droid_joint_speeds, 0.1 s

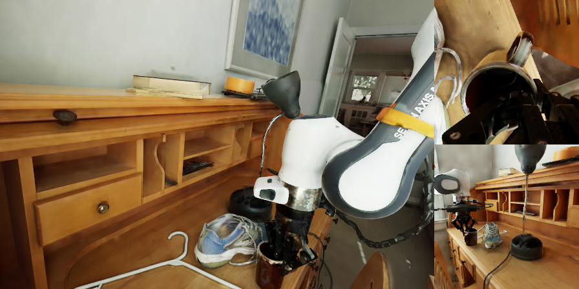R joints 0 9 5 -149 0 158 -57, 432 35 77, -1 0 -100, -88 48 1, 8. Camera 365 470 456, 51 -82 -26, -83 -55 10

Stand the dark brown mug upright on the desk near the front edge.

[-0.01, 0.00, 0.01, -0.01, 0.00, 0.00, 0.00, 1.00]
